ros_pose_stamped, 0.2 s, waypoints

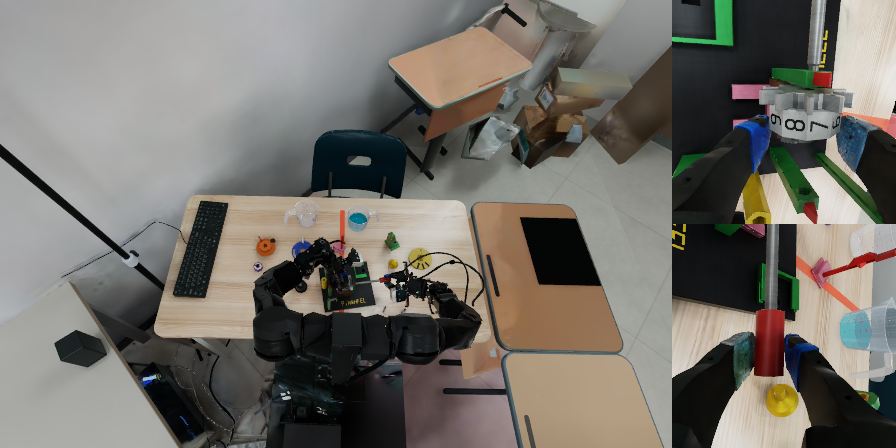R 285 -156 90, 39 76 -52, 69 13 71, 18. L 266 -11 94, -20 -41 -89, -93 -20 30, 42. Camera -172 31 1268, 50 0 -87, 3 -100 2
right_pose: {position: {x: 0.2847, y: -0.1558, z: 0.0897}, orientation: {x: -0.444, y: -0.751, z: -0.487, w: 0.027}}
right_gripper: {position: 0.0179}
left_pose: {position: {x: 0.2658, y: -0.0110, z: 0.0940}, orientation: {x: 0.772, y: -0.591, z: 0.045, w: 0.231}}
left_gripper: {position: 0.0421}

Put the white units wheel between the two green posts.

right_gripper: {position: 0.0000}
left_pose: {position: {x: 0.2637, y: -0.0118, z: 0.0916}, orientation: {x: 0.768, y: -0.596, z: 0.041, w: 0.233}}
left_gripper: {position: 0.0000}
